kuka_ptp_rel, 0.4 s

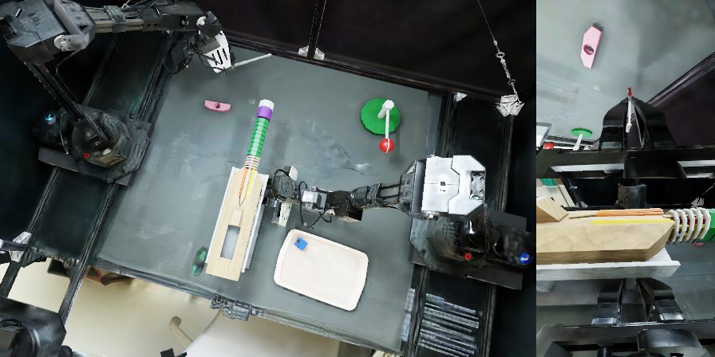R joints 3 30 37 2 -49 -1, -24 52 38, -3 94 -34, 100 3 0, 16. L joints 52 8 25 -4 45 -162, 306 207 75, 12 -18 -98, 81 58 0, 4. Camera -204 -40 936, 24 7 -97, 26 -97 0

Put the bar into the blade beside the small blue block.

R: PTP_REL {A1 -2.88, A2 -0.88, A3 2.38, A4 0.16, A5 -1.41, A6 0.28}
R: GRIP(9.4)
L: PTP_REL {A1 0.01, A2 0.11, A3 0.08, A4 -0.01, A5 -0.19, A6 0.01}
L: GRIP(0.0)
